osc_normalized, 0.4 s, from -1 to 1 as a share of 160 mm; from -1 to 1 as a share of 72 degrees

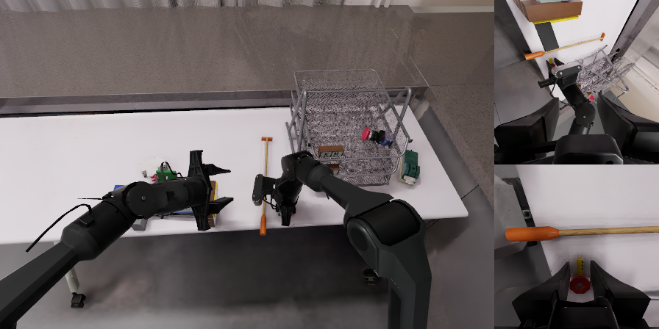R 382 -128 13, 1 7 -100, 99 -14 0, 28. L 333 27 229, 47 -65 -60, 82 7 57, 54. Camera 7 -2 773, 57 -4 -82, -4 -100 1

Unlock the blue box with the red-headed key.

[0.002, 0.002, 0.010, -0.002, -0.001, 0.002, 1.00, 0.000, 0.000, 0.000, 0.000, 0.000, 0.000, -0.10]
